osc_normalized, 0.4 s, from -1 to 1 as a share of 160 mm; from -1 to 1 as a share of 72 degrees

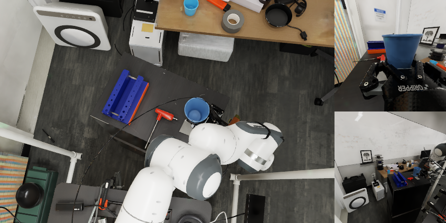R 540 -142 60, 43 90 0, 90 -43 -1, 74. Camera 244 -86 1257, 23 4 -97, 16 -99 0

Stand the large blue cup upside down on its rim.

[-0.073, -0.115, 0.198, 0.001, 0.001, 0.002, 0.23]
